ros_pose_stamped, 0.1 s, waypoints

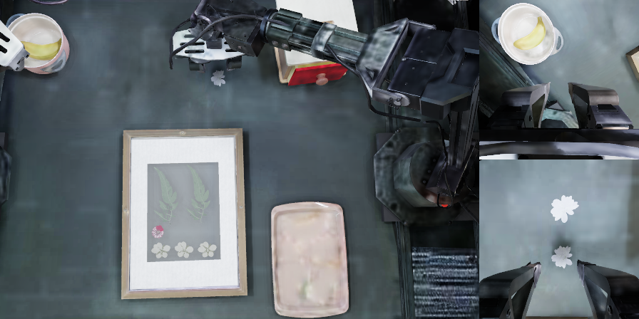R 227 -41 45, 0 0 -100, 3 -100 0, 41. L 187 303 167, 1 -1 -100, -57 -82 0, 24. Camera -79 -55 810, 14 -4 -99, -1 -100 4
right_pose: {position: {x: 0.2265, y: -0.0408, z: 0.0452}, orientation: {x: 1.000, y: 0.017, z: 0.001, w: 0.001}}
right_gripper: {position: 0.0411}
left_pose: {position: {x: 0.1869, y: 0.3030, z: 0.1668}, orientation: {x: 0.954, y: -0.300, z: 0.004, w: 0.001}}
left_gripper: {position: 0.0241}

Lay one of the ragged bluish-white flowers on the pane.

right_pose: {position: {x: 0.2138, y: -0.0449, z: 0.0274}, orientation: {x: 1.000, y: 0.026, z: 0.000, w: 0.000}}
right_gripper: {position: 0.0424}
left_pose: {position: {x: 0.1876, y: 0.3019, z: 0.1670}, orientation: {x: 0.953, y: -0.303, z: 0.004, w: 0.001}}
left_gripper: {position: 0.0238}
